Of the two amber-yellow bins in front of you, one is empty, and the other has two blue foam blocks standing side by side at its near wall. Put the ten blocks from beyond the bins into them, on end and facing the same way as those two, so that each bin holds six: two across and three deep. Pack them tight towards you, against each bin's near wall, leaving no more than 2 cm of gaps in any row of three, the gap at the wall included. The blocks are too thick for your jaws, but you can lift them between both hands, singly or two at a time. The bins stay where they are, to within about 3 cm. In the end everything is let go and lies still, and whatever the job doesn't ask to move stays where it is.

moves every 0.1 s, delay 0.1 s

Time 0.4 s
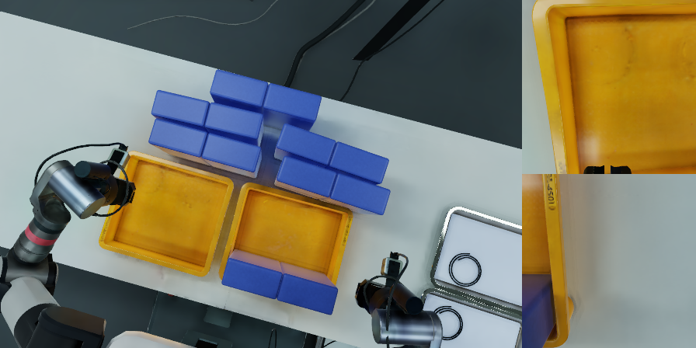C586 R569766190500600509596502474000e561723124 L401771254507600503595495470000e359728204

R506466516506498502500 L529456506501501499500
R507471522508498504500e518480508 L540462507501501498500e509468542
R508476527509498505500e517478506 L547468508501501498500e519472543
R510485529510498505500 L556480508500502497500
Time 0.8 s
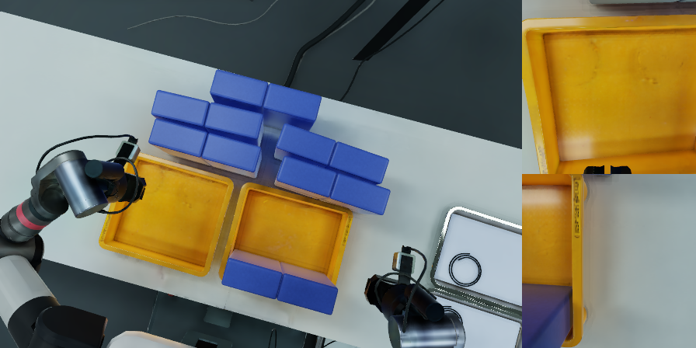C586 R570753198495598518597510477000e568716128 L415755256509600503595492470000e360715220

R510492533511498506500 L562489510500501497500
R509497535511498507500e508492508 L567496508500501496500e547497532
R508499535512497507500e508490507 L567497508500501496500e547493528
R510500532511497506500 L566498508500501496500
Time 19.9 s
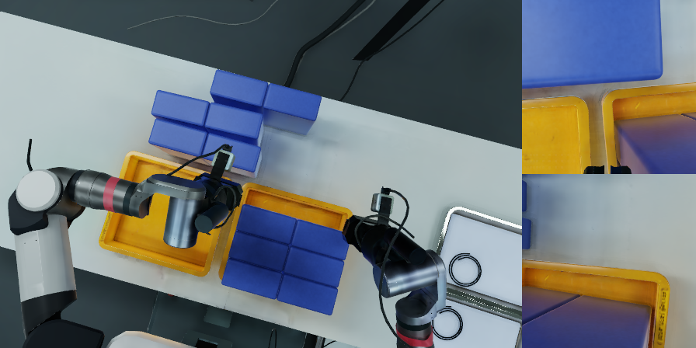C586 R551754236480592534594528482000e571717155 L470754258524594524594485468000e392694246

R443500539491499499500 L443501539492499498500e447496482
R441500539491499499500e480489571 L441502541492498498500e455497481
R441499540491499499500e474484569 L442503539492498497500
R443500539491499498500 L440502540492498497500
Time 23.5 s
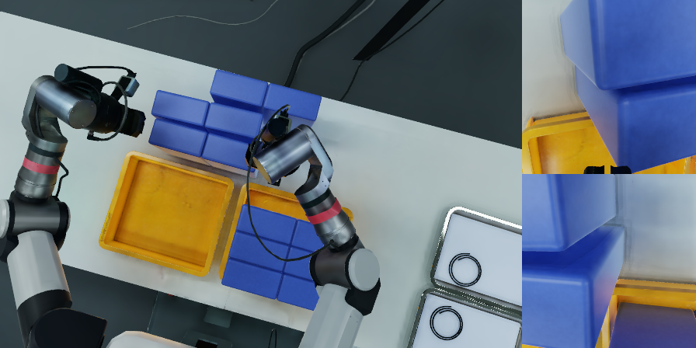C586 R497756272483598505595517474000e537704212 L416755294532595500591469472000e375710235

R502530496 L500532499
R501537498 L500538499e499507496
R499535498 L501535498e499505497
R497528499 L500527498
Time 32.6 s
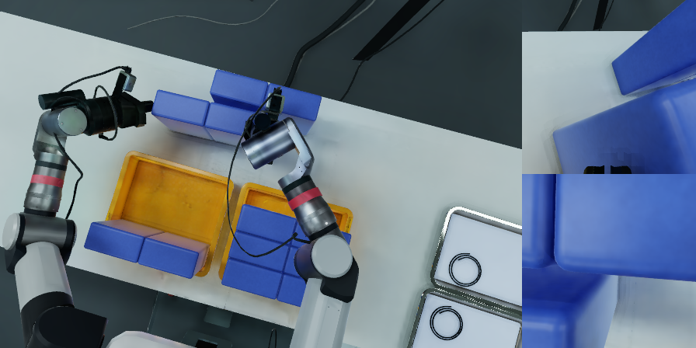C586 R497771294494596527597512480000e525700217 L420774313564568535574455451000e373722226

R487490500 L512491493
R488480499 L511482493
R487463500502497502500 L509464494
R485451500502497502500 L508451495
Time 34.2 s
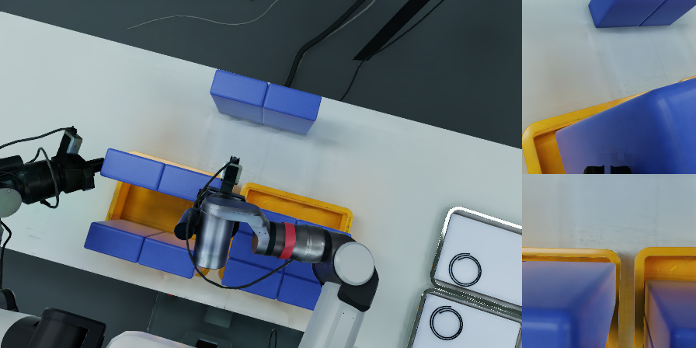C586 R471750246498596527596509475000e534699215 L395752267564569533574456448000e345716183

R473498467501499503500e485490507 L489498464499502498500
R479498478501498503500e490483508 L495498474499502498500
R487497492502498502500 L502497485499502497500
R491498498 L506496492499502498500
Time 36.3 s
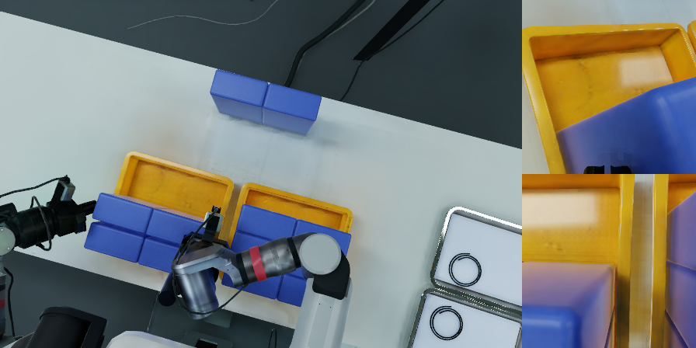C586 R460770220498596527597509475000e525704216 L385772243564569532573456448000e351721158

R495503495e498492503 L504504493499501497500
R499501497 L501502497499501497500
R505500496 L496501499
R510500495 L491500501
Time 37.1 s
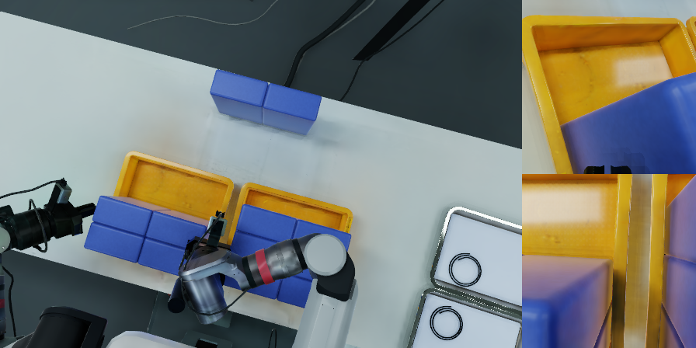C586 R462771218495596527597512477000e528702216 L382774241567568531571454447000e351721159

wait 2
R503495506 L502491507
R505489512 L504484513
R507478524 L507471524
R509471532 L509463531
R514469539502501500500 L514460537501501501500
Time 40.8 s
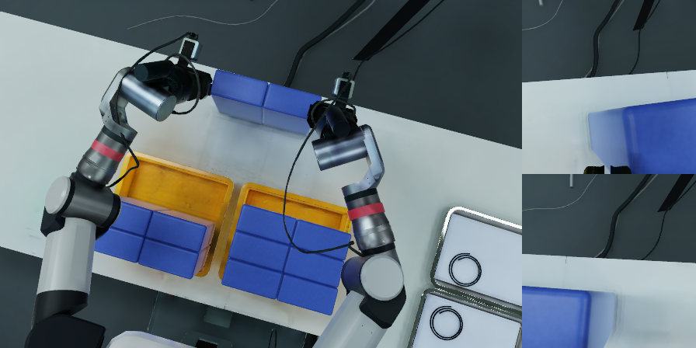C586 R538759307500586551598511482000e547694210 L456760328536584541591478464000e404708244

R497527499 L503532497
R493518500 L507521496
R488508502 L513508496
R486504502 L514502495
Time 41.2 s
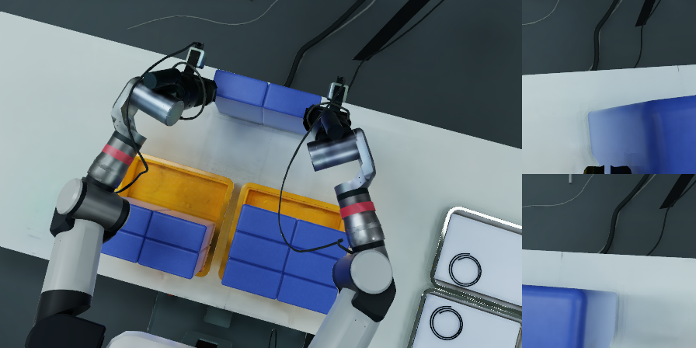C586 R536767307500586551598511481000e544699211 L458771327536584541591479464000e407711242

R486498502 L514495495
R485493501 L515491494
R486477501 L514475494
R486461502501498502500 L513459496
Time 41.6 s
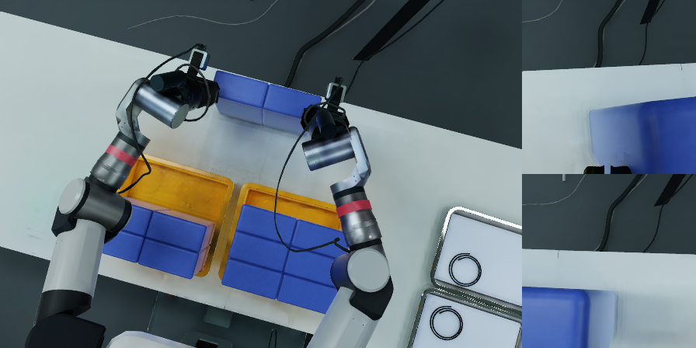C586 R536766306503587549597508479000e544697211 L459770326533585540592481466000e407711242

R482451501502498502500 L510448496502501498500
R480450498502498502500 L507445493501501497500
R470463488502497502500e514492493 L496458483501502497500
R460476479502497502500e514499491 L485472475501502497500
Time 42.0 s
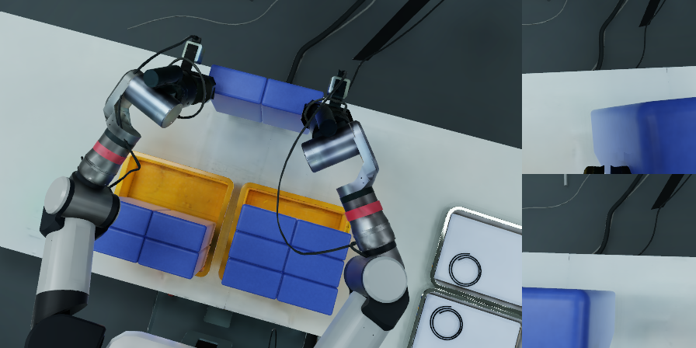C586 R534750304504587550597508478000e549690210 L457753324532585541592481467000e400708243

R447491467501497503500 L472489463500503497500
R441495461501497502500 L465494456500503497500
R437499457501496502500 L460497453500503497500
R438499456501496502500 L460497453500503497500
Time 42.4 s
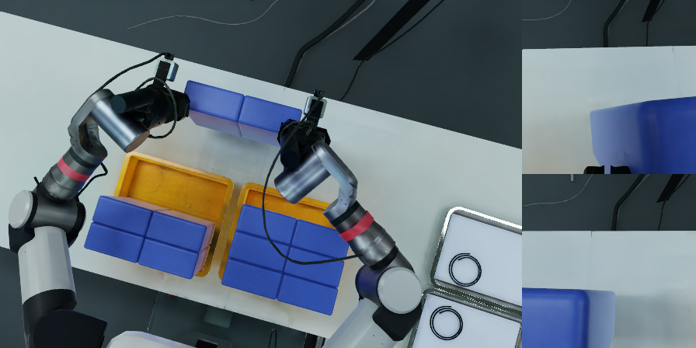C586 R518746290504586550597509477000e554691206 L441749310533585542592481466000e380712236

R438499456501496502500e492514504 L460498452499502497500
R438499456501496502500e485517508 L459498452499502498500
R437498455501497503500 L458498453
R439498456501497502500 L458498453500502498500
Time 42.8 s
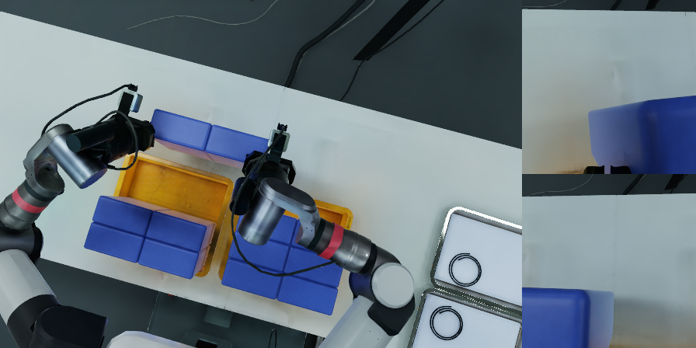C586 R498746271505586550597508477000e551695208 L421749292533585541592481465000e358711220

R439498456501496502500 L457499453500502498500
R439498455501496502500 L457499453499502498500
R443497458501496502500 L461499456
R448497462501497502500 L465499459
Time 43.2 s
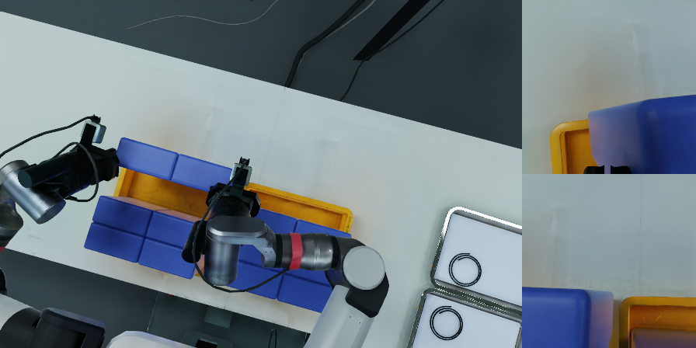C586 R478746253505587550597508477000e539698213 L402749274534585541591481463000e343707197

R461497473501497502500e469490513 L476499468
R470498481501497503500e479483510 L486499477
R483497492501498502500 L498498488
R489498497501497502500 L505498494
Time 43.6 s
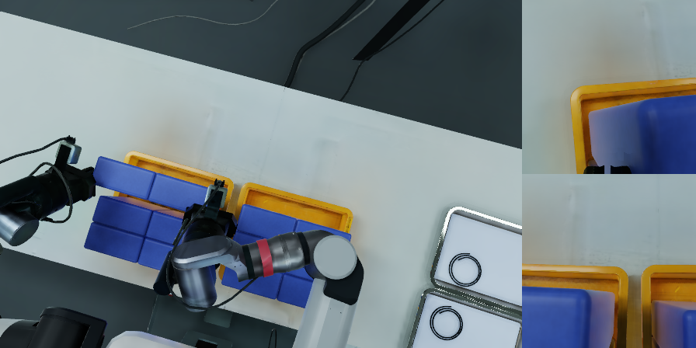C586 R467746242504586550597508477000e528696218 L390749264534585541591481464000e341708181

R493498500 L509497496500502498500
R493498500 L509497496500502498500
R492499500 L508498496500502498500
R492499500 L508498497500502498500
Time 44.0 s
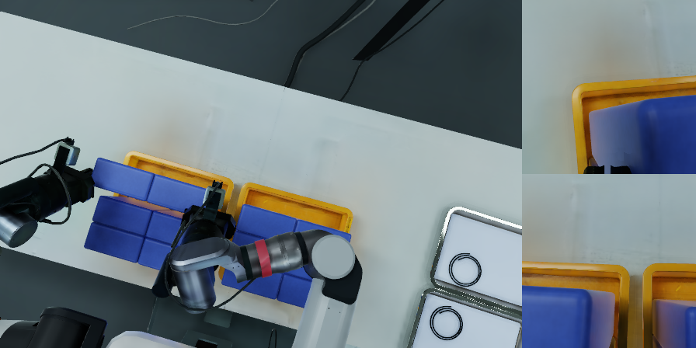C586 R466746242504586550597508478000e527696218 L390749263534585541591481464000e341708180

R492498500 L508497497500502498500
R492498499 L509497497500502498500
R492509498 L508508496500502497500
R491520496 L508518494500502497500
R490534492 L507533491
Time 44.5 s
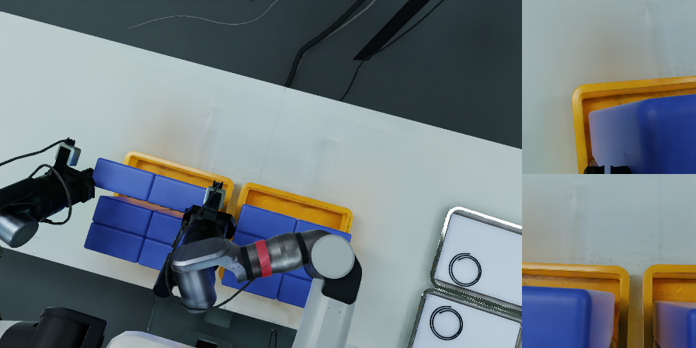C586 R466749242504586551597508478000e527697218 L390752263534584541591481463000e341710179

R490541491e494508499 L506540491
R490535490e493503501 L507535489
R491524494 L507525490
R489515493 L506515489
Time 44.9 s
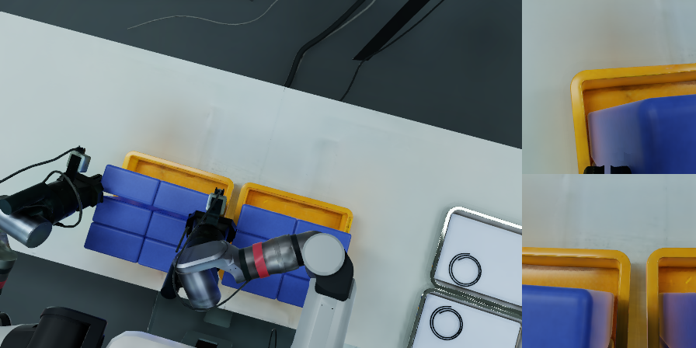C586 R466763239504586551597508478000e526700217 L389766261534584541591481463000e344715174

R489509489 L506509487
R493505492e495494503 L504505492
R497504495e499490504 L503504496
R504502495 L497502500
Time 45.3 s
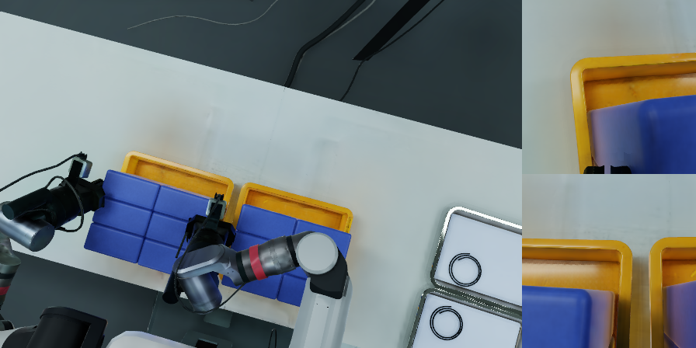C586 R465767236503586551597509478000e525701217 L388770258535584541591481463000e345716170

R510501493 L491501502
R509501495 L493499502
R504501498 L497499502
hold
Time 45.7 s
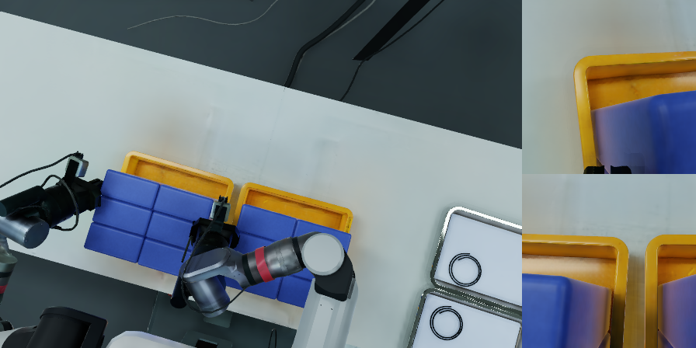C586 R467768235501586551597511480000e528700217 L386770258537584540590478462000e344715170

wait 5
R502494505 L501492505
R503487510 L503484510
R506476520 L505471519
R509469525 L508463524
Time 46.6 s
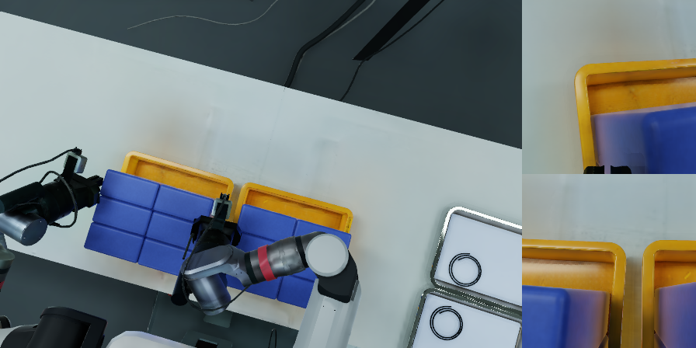C586 R468764237501586551597510480000e530697217 L387766261537584540590478463000e343714174

R522469530 L505463526
R531474530 L501469523
R546482528500501500540 L496479518500500501540
R554487526500501500540 L493487514500500501540
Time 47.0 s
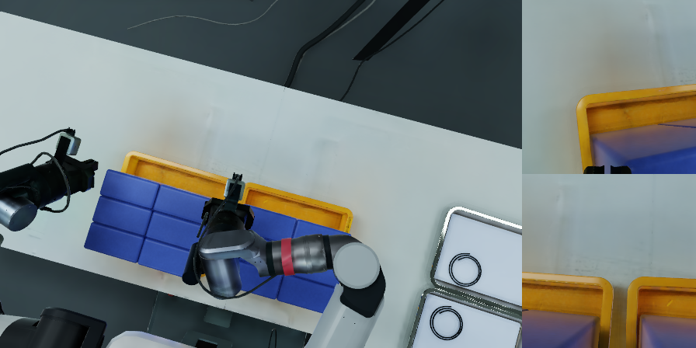C586 R478754248501586551598510481005e541688214 L388753270537584540590478462005e341709185

R559490524500502500535 L492492511500500500535
R558491523501501500516 L492492511500500500514
R553492522501501500505e534495470 L492492509
R547494519e526498474 L493493508
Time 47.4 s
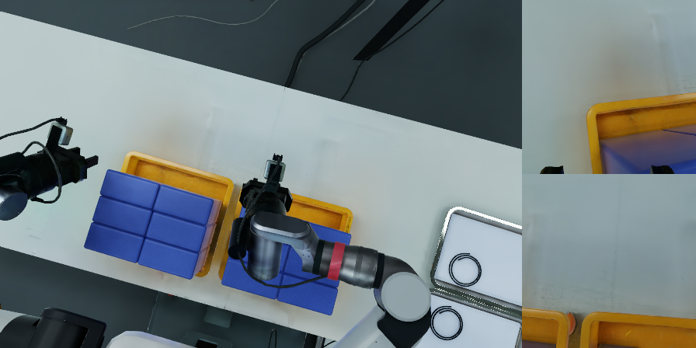C586 R501750258501586551598510481043e558682203 L385749275537584540590478462045e341707189

R532496513 L495495506
R522496509 L497497505
R509498505 L498498502
R504499502
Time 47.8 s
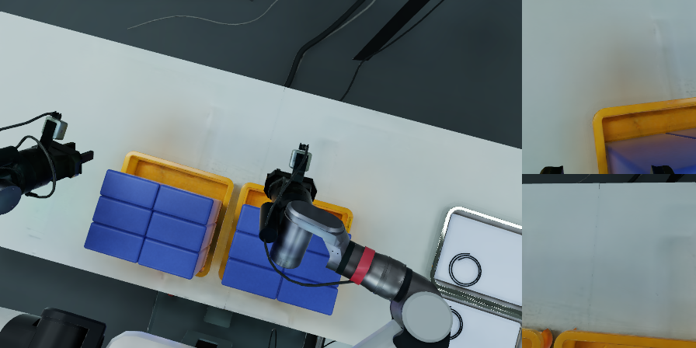C586 R513748263502586551597510480043e565680197 L383747277537584540590479463045e341705191

hold
hold
hold
hold
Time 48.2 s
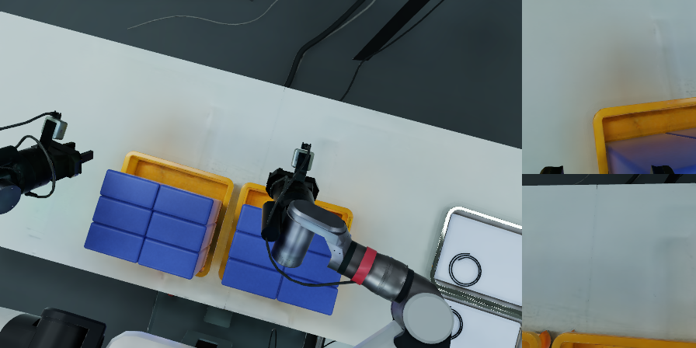C586 R514748264502586551597510480043e566680196 L383747277537584540590479462045e341705191

hold
hold
hold
hold
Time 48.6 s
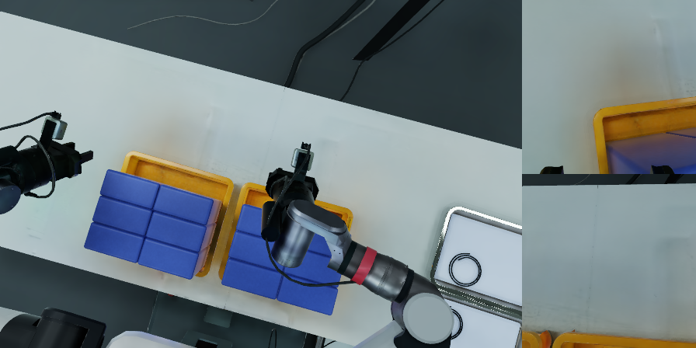C586 R513748264502586551597510480043e566680196 L383747277537584540590479462045e341705191

hold
hold
hold
hold
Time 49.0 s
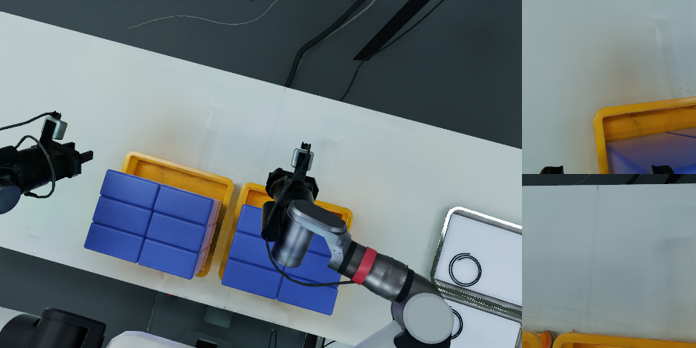C586 R513748264502586551597510480043e566680196 L383747277537584540590479462045e341705191

done
